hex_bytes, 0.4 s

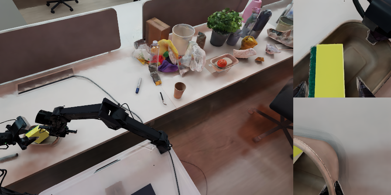R -466 822 329, -41 91 -1, 91 41 1, 5. L -569 776 316, 42 76 50, 76 1 -65, 56. Camera 862, 1 82 58, 100 -1 0

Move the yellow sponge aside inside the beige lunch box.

800800800800800800FE78038058017FE800813C7E
